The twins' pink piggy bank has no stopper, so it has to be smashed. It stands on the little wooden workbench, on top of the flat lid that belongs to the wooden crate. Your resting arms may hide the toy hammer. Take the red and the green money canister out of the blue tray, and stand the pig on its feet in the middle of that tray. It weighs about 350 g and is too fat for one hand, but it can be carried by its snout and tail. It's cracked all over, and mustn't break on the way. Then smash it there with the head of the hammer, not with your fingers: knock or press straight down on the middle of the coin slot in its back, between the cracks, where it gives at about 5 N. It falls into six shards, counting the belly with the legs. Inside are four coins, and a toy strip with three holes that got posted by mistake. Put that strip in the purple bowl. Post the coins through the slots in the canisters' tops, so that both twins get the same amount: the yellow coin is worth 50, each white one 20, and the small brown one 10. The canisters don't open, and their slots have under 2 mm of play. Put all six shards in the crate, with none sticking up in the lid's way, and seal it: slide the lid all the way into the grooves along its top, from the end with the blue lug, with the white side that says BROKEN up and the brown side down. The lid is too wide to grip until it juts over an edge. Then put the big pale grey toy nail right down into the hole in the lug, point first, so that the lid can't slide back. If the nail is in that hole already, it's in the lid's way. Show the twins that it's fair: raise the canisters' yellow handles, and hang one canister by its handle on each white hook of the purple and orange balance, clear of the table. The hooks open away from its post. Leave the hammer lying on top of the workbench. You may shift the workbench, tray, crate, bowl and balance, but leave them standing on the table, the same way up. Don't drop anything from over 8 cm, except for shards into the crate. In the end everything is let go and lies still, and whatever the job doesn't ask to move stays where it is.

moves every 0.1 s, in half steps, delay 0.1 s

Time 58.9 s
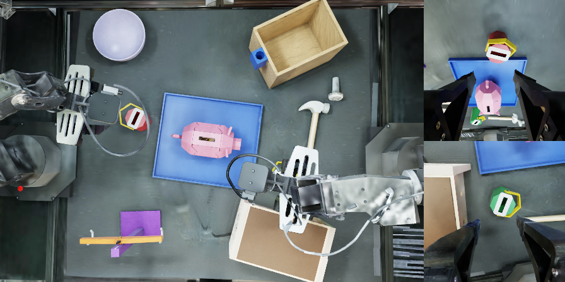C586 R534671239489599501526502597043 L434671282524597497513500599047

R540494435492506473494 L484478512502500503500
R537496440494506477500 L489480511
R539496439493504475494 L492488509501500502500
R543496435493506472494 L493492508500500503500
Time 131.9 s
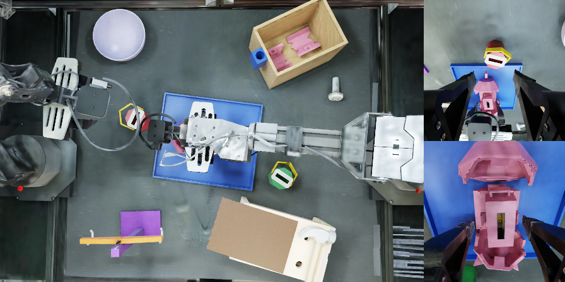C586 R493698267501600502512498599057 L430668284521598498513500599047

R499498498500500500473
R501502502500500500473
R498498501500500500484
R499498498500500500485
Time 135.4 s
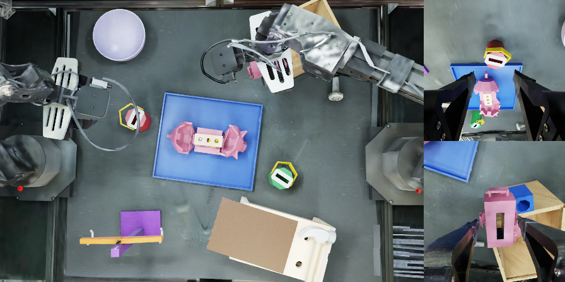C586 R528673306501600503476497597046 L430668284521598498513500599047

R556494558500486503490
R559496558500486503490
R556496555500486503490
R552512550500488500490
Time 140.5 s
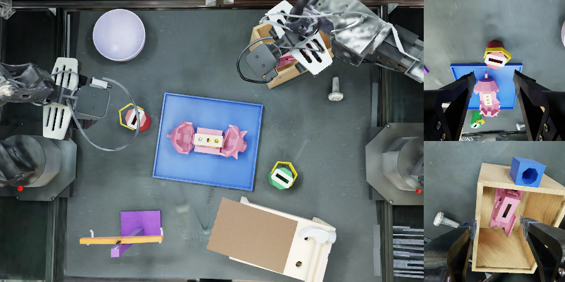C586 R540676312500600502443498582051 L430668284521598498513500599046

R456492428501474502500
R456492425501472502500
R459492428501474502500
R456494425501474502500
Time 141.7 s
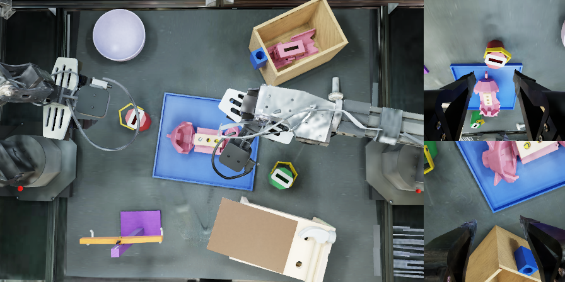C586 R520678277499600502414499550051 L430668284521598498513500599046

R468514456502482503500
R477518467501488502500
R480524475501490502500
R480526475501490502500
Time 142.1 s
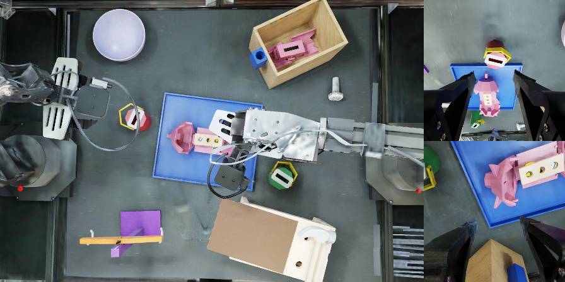C586 R516682271499600502410498543051 L430668284521598498513500599046

R485524474500490500500
R491518479500492500500
R496516485
R499518488
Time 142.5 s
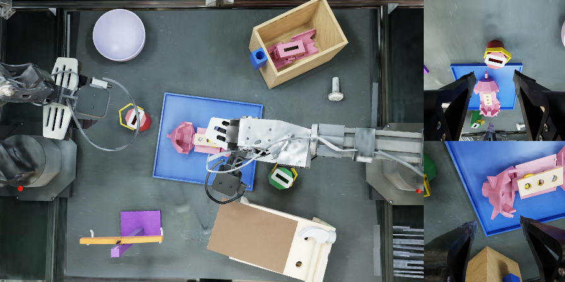C586 R514685268498600502408498539051 L430668284521598498513500599046

R500522490
R497520490
R498518491
R500518490
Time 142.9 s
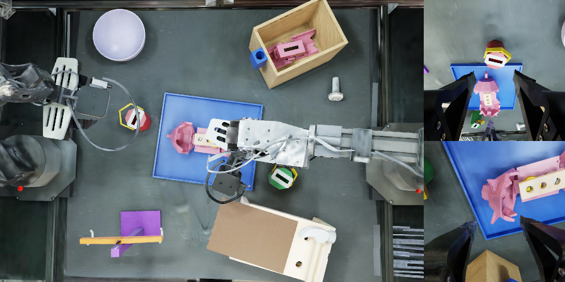C586 R514688268498600502408497539051 L430668284521598498513500599046

R499512488
R498508491
R497504490
R498504491
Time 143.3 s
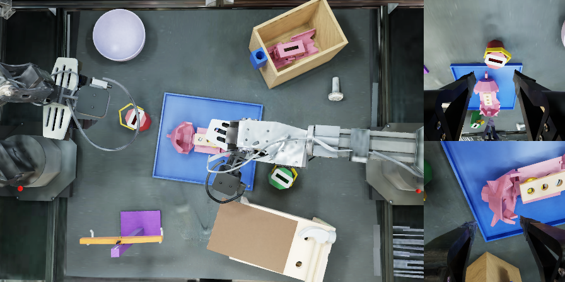C586 R514690268498600502408497539051 L430668284521598498513500599046

R498504491
R498504491
R498504491
R498500494
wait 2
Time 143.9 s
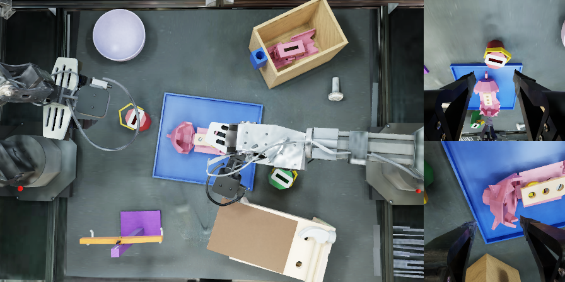C586 R513690267498600502408498538051 L430668284521598498513500599046

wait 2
R497514502
R497524502
R498528504502502499500
R501524504
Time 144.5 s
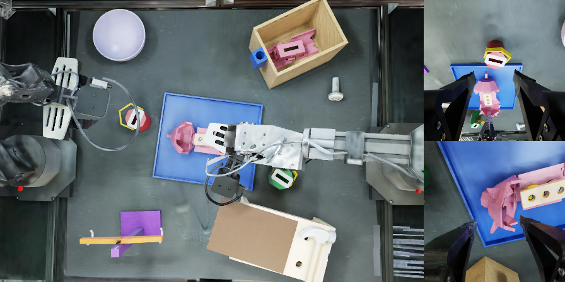C586 R513692267498600502407497538051 L430668284521598498513500599046

R501520504
R501520502
R501520502
R503516500
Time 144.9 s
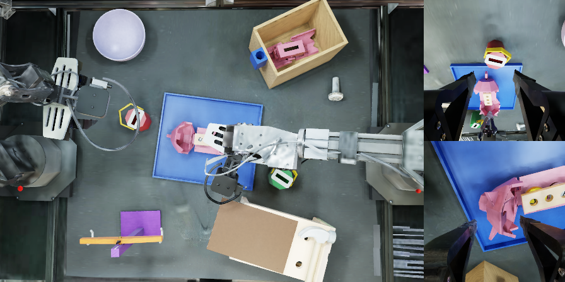C586 R512696267498600502407498538051 L430668284521598498513500599046

R504512502
R503512500
R504510502
R503506500
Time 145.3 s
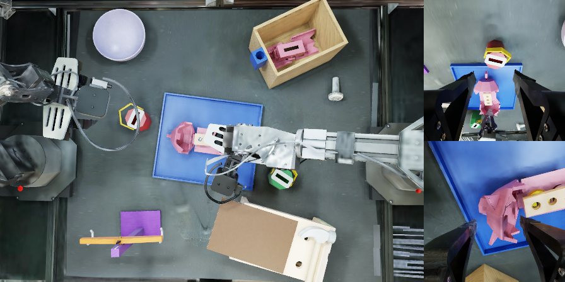C586 R512698267498600502407498538051 L430668284521598498513500599046

R503504500
R504502502
R504502502
hold
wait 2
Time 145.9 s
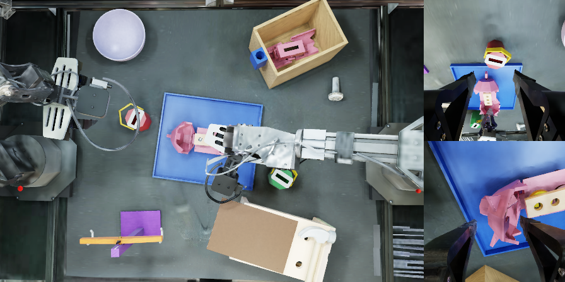C586 R513699267499600503408498538051 L430668284521598498513500599046

hold
hold
R498500501498502501460
R498498501498500501460
R500500500500500500463
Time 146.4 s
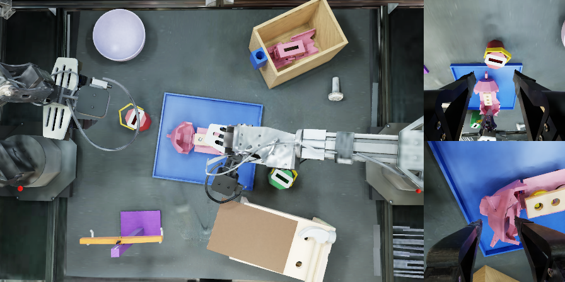C586 R513699267499600502408498538030 L430668284521598498513500599046

R500500500500500500478
R500500500500500500478
R500498503500500500478
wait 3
R506492498
R511484494500500503490
R513456494
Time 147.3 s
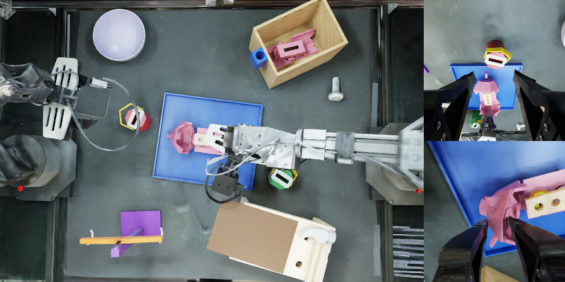C586 R513699267499600502408498538023 L430668284521598498513500599046

R508426497501500507490
R512398509499496506490
R512382521501492504490
R514372534501488504490
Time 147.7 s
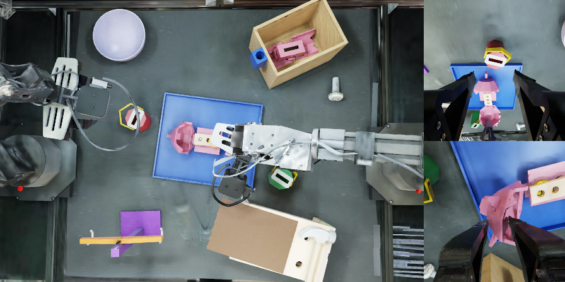C586 R517688267499600502407498537023 L430668284521598498513500599046

R519368546501488504490
R527378560501484504490
R534390572502480506490
R539422576501478504490
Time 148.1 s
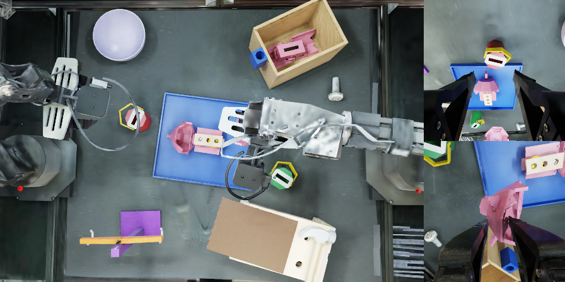C586 R521669275499600502404498527023 L430668284521598498513500599046

R542448576500480503490
R541462572500482503490
R540472570500480503490
R541480572501478502490
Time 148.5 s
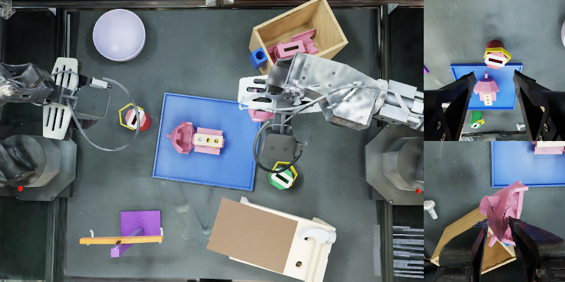C586 R528661287498600502401498514023 L430668284521598498513500599046

R544490572501480502490
R546494571500480500490
R545496574500480500490
R544496572500478500490
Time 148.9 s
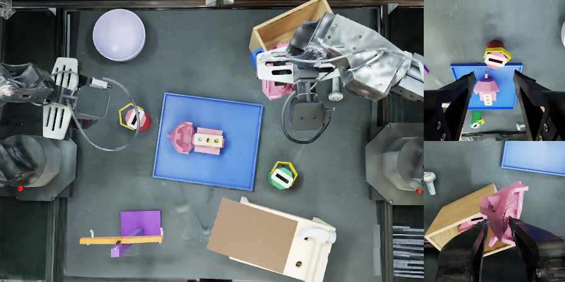C586 R535659301497600502400497498023 L430668284521598498513500599046

R544496572500478500490
R543498573500480500490
R542500576500480500490
R542498579500480500490
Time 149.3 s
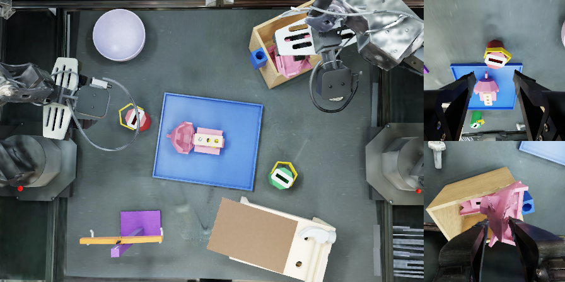C586 R543659313497600502402498482023 L430668284521598498513500599046

R539498579500478500490
R539498576500480500490
R525498551500488500490
R522498544500490500490
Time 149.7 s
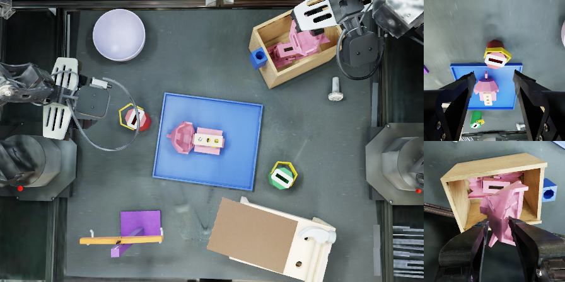C586 R550659326497600501405498469023 L430668284521598498513500599046

R518496542501488502490
R521496542501490502490
R519496541501494502490
R512498529502494499490
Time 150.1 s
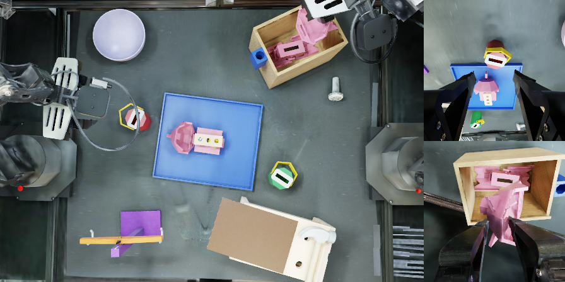C586 R553659332497600501407498463023 L430668284521598498513500599046

R509502521
R508508517499496498490
R508510517
R509512518500498500490
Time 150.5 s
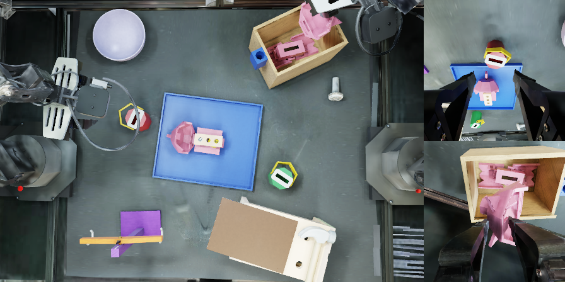C586 R555660334497600501408498460023 L430668284521598498513500599046

R507512515
R505518509
R504514505
R504510505
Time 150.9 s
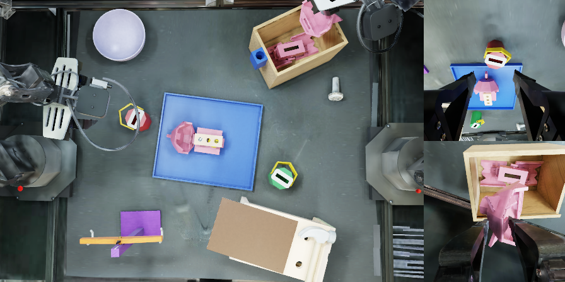C586 R555661336497600502409498459023 L430668284521598498513500599046

R502508503
R504506505
R505506503
R505506503
R504504502
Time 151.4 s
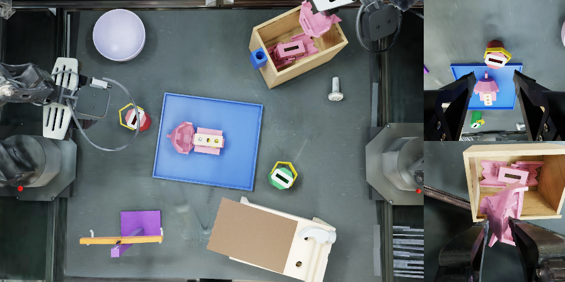C586 R555662336497600501409498459023 L430668284521598498513500599046

R504504502
hold
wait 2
R502516499
R502528496
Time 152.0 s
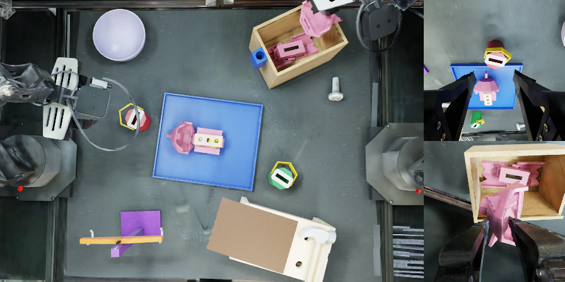C586 R556663336497600501409498459023 L430668284521598498513500599046

R505548496
R505564496
R504572499
R503568500
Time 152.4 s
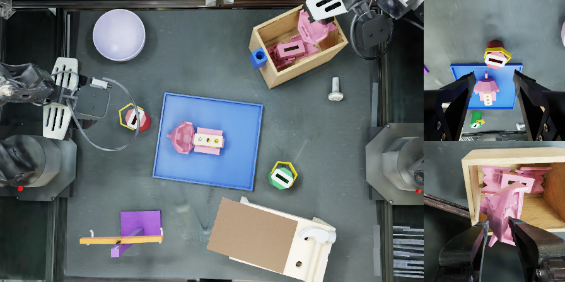C586 R557672335497600500409498459023 L430668284521598498513500599046

R501550502
R501542502
R500536503
R500534503
